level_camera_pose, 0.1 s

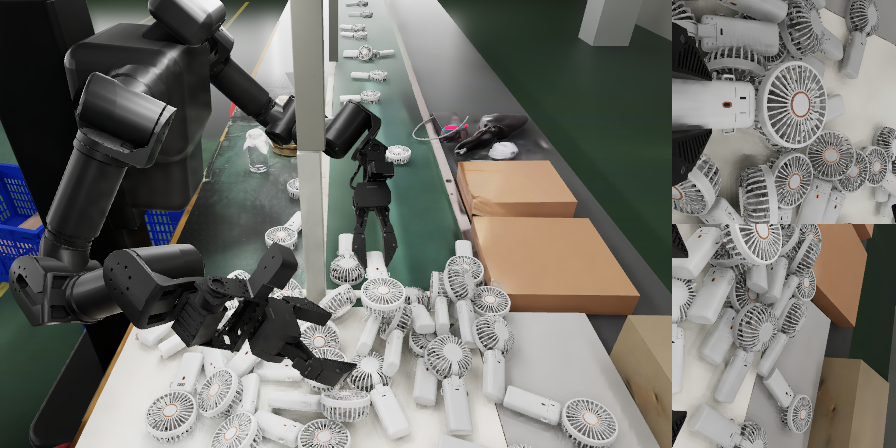R 16 622 558, 76 58 29, 35 1 -94, 108. L 82 673 837, 5 72 -70, -100 0 -7, 38. Camera 804, 0 56 83, 100 0 0
R504655389576558529535501406108 L521668459505572430400500493038

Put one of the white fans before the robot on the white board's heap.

L520669455504572430400500495000
